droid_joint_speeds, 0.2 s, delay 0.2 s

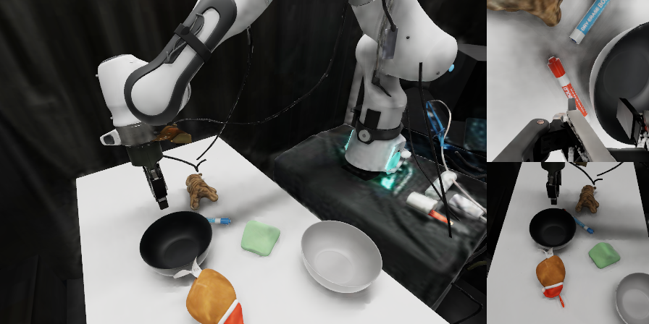R joints -13 40 -4 -94 18 130 -28, 655 -141 113, 0 22 -97, 0 97 22, 42. Camera 704 366 538, -42 -71 -56, -85 53 -3

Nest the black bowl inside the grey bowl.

[0.00, 0.00, 0.00, -0.01, 0.00, 0.01, 0.00, 0.50]
